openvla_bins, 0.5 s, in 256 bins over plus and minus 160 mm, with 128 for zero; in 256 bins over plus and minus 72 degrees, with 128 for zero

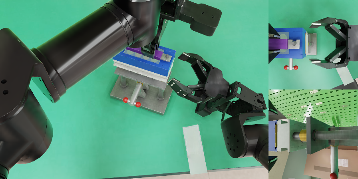R 106 -54 747, -88 -46 -14, -36 82 -45, 75. L 40 -97 716, -1 47 88, -37 82 -44, 20. Camera 831, 0 -47 -88

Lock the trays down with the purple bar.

128 128 128 128 128 128 180 129 128 129 127 127 126 0
